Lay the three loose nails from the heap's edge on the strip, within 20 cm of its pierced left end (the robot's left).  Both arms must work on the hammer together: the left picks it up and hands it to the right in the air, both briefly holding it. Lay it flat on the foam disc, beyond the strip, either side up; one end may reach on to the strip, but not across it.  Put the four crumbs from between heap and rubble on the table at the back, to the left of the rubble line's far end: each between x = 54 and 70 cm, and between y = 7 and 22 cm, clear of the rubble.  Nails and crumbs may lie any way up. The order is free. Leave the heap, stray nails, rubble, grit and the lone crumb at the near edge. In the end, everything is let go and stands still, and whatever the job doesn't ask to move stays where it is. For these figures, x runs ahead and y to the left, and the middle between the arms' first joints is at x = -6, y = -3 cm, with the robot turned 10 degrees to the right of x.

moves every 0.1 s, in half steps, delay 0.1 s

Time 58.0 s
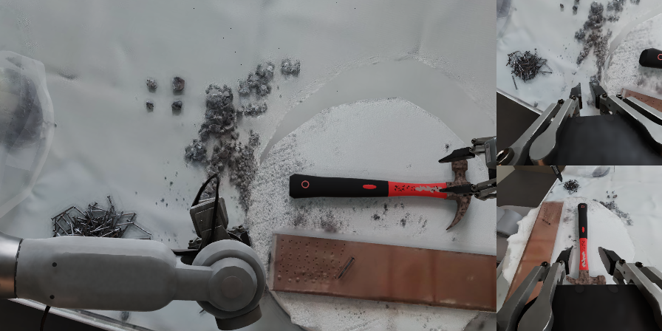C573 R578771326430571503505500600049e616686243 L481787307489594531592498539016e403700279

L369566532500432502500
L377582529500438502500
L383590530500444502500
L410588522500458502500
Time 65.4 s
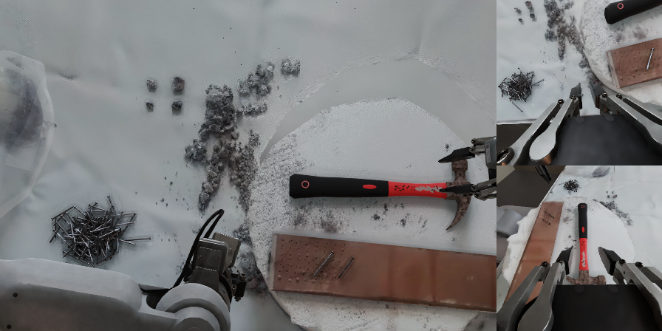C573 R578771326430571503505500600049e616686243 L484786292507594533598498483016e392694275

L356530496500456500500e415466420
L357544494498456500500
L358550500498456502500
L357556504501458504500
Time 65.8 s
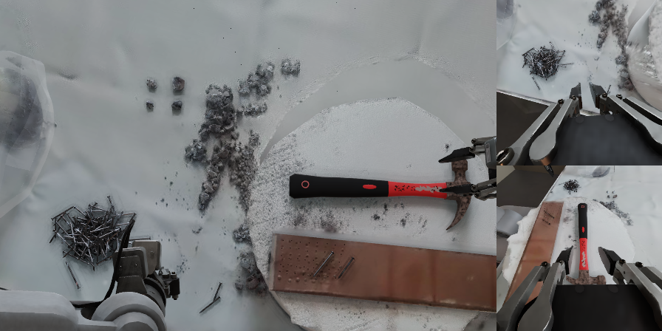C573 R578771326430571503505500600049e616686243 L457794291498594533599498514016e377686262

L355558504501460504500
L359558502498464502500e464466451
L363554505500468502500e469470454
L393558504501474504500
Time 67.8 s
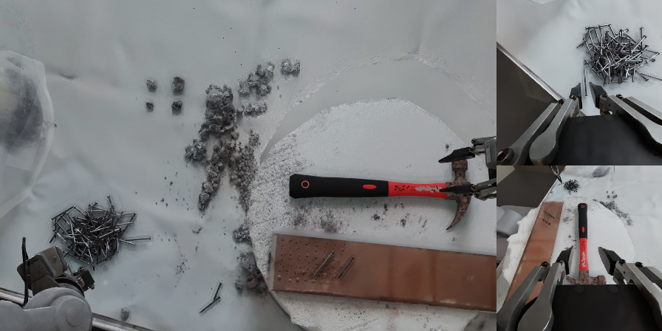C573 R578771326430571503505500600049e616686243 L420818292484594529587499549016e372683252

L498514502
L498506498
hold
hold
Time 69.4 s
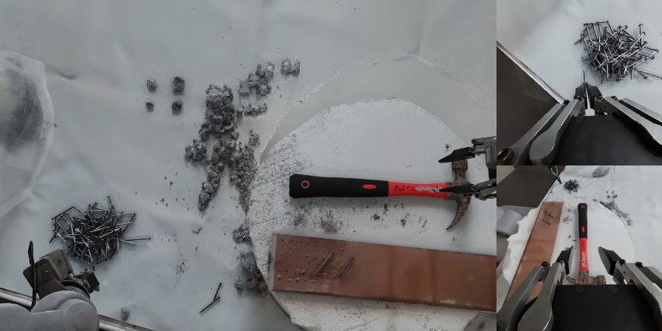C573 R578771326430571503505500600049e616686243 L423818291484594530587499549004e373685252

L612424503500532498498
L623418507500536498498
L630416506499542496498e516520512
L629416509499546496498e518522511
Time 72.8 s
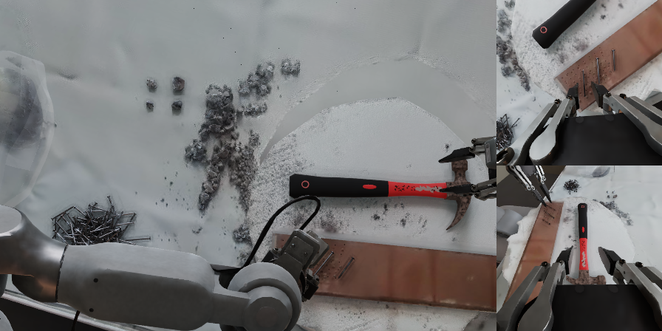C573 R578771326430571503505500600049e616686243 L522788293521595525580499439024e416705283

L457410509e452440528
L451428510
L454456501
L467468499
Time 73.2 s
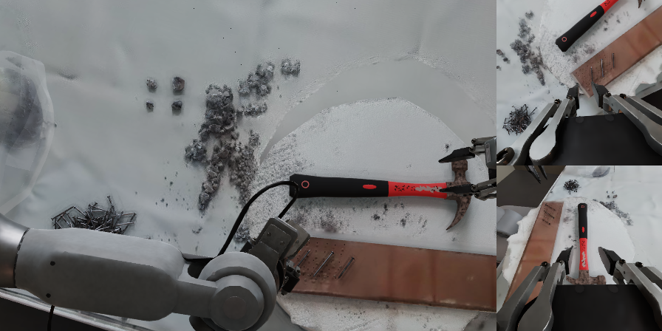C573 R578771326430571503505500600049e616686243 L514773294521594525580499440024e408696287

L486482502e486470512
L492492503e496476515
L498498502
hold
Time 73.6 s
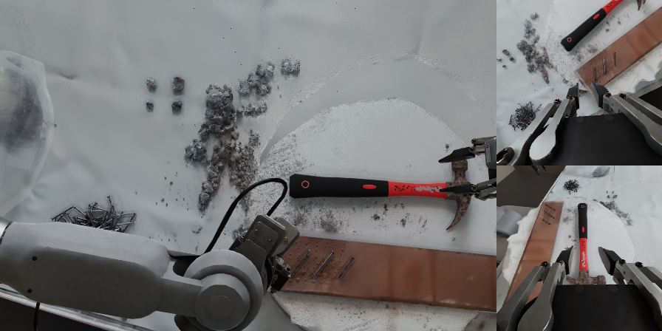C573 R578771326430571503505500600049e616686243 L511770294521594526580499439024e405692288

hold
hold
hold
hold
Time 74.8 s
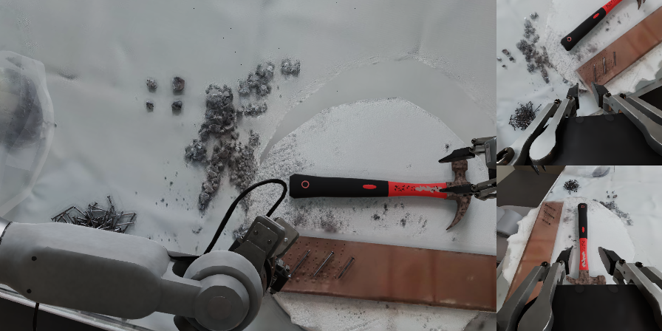C573 R578771326430571503505500600049e616686243 L511770294521594526580499439024e405691288

done
